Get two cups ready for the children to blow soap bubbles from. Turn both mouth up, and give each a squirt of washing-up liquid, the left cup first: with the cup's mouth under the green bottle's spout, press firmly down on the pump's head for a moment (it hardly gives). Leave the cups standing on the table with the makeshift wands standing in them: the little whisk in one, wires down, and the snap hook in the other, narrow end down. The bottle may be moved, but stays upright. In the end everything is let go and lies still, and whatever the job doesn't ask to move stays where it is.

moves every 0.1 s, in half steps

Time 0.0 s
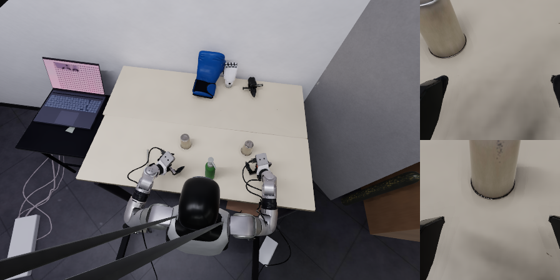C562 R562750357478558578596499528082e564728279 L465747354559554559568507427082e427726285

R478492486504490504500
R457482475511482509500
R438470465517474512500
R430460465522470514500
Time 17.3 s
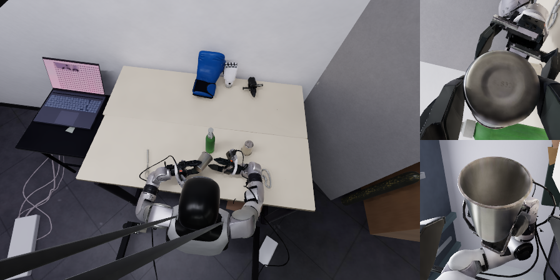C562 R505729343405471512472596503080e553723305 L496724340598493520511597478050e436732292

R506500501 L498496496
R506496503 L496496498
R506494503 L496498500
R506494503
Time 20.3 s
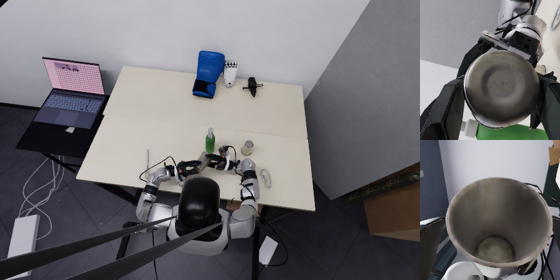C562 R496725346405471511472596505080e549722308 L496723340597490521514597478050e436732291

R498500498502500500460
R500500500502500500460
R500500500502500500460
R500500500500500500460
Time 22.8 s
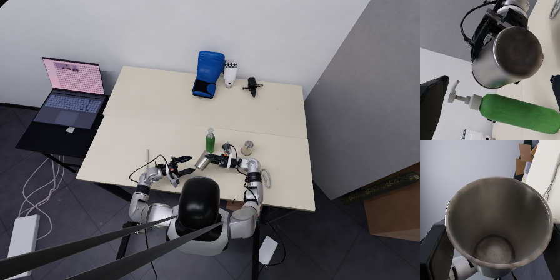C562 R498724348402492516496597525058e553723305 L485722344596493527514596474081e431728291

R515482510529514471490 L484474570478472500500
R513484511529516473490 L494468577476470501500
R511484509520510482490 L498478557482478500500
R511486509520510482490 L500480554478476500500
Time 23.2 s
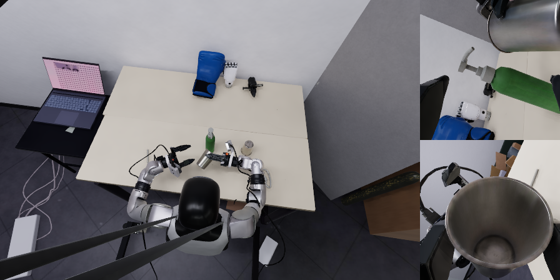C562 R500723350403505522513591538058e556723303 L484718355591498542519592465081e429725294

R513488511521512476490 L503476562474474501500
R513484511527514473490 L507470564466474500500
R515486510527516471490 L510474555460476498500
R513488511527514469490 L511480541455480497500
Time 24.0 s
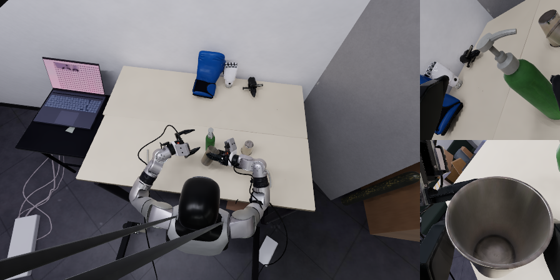C562 R504721353414531540550563559058e559721302 L489710368581518556532566432081e431720305

R507506507522512461490 L510490515461488496500
R505508506522510459490 L508492515461488496500
R503508506520510460490 L508490515461488496500
R505510508520510460490 L508490515461488494500
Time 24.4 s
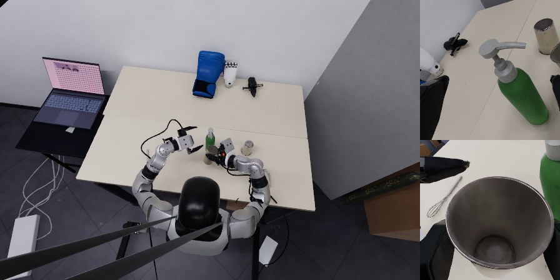C562 R505722354426544550567541563058e559719304 L492708369579529554537548421081e434715312

R505512508520510460490 L508490517461488494500
R505514511518510464490 L506492517461488494500
R503512512515508468490 L504492518465488496500
R505510513511508475490 L502494516470488497500
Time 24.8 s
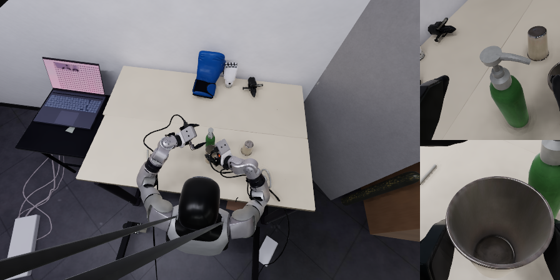C562 R505723355437553558575520563058e558717306 L495706371577538551542529414081e439710318

R506508517508506479490 L504494514472490497500
R504506520506506485490 L504492514474490497500
R505506524507506487490 L504490516475490497500
R508506521505508491490e503488506 L502492514481492496500
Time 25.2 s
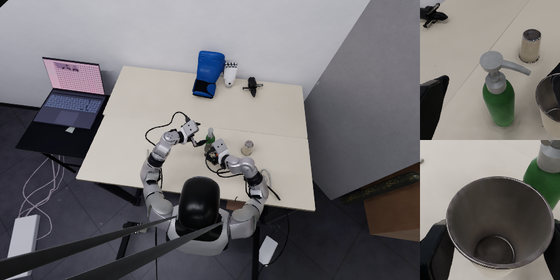C562 R505724358443555560577510563058e557716308 L496705372576544547546514412081e443706322

R510504515503506494490e506488503 L497496510490494497500
R507500509 L497496506
R503498508 L497492506
R507498509 L499490506
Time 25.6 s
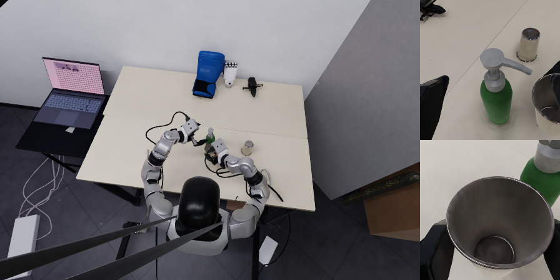C562 R505725358444556561577509563058e557715308 L496706372576546546547510412081e443705323

R507498509 L499488506
R507498507 L497490506
R504498504 L496494504
L496496504
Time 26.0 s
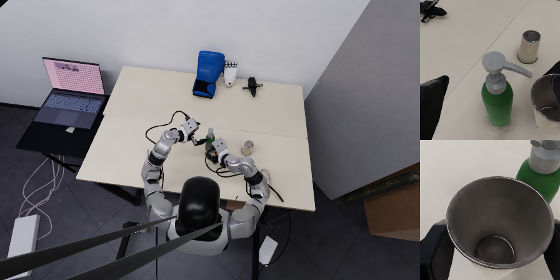C562 R505725359445556562578508562058e557714308 L496705373576545546547511412081e444705323

hold
hold
hold
hold
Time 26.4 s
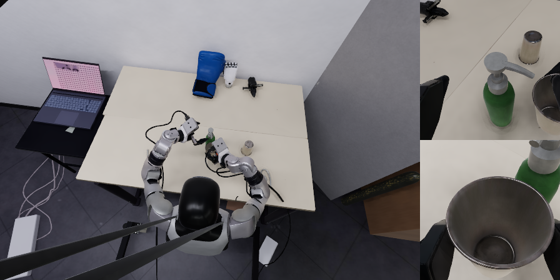C562 R506725359445556562578508562058e557714309 L496705373576545547548511413081e444705323

R499498512 L511500507500500500460
R499498526 L522500516500500500460
R499502532 L528506519500500502460
R499506528 L526512521498498502460
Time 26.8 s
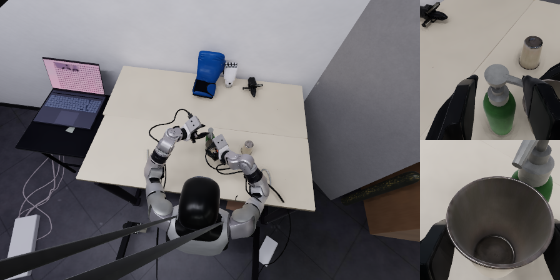C562 R506724363445556563579508561058e557713310 L500705375576545547547511413027e447704325

R500506522 L522514518498498502465
R498504516 L518514516500500502482
R497504508 L513514511
R496502502 L511516507
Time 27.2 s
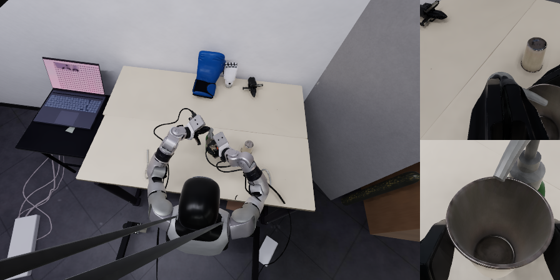C562 R506724366446556563579508561058e556712311 L503707378576545547548510413000e449704325

R496502500 L506514503
R496500498 L502518502
R496500498 L496538498492498505500
R496500498 L491556495485496508500
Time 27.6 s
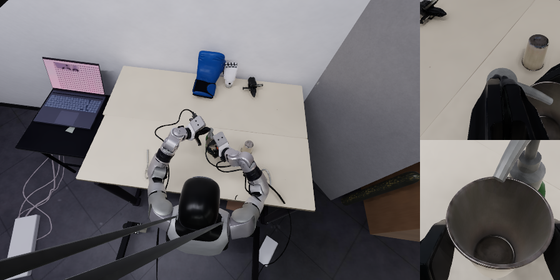C562 R506724366446556563579508561058e556712311 L503709378576546547548510413000e450705325

L493544495487498507500
L491556491483498510500
L489568489477496513500
L485576488475496513500
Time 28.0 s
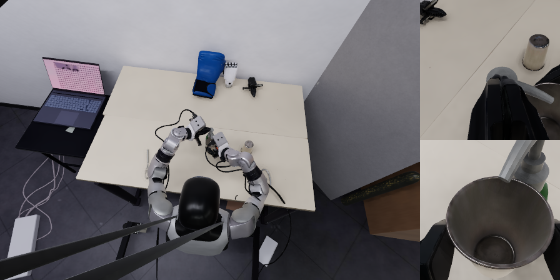C562 R506724366445556562579508561058e556712311 L503709378576545547548510413000e450706325

L485576488475494513500
L482582486473494515500
L480590484469494515500
L480594482468494516500
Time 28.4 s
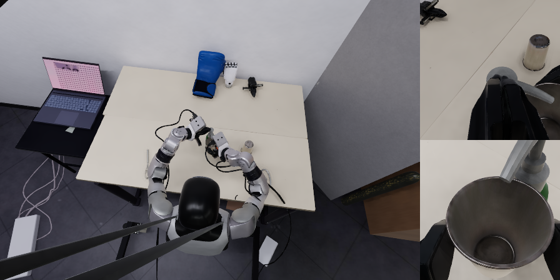C562 R506724366445556562579508561058e556712311 L503709378576545547548511413000e449706325

L478598482466494516500
L478602480466492518500
L476608479464492518500
L476612479462492518500
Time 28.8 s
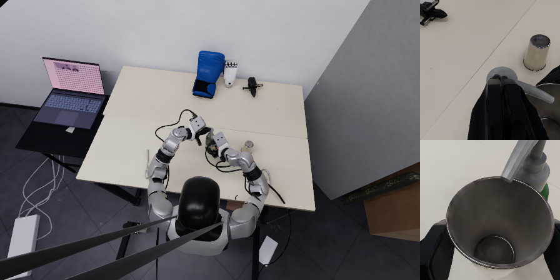C562 R506724366445556562578508561058e556712311 L503709378576545547548511413000e449706325

L476610479460492518500
L476610479460492518500
L475610477462492518500
L475610477462492518500
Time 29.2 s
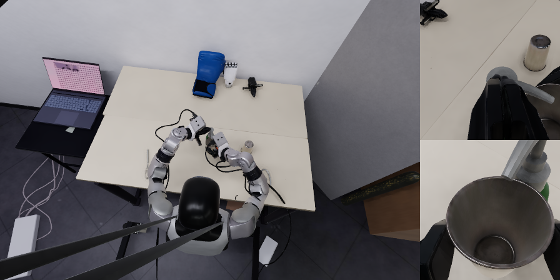C562 R506724366445556562578508561058e556712311 L503709378576545548548511413000e450706325

L475610477462494518500
L475610477462492518500
L475610477462492518500
L475610477460492518500
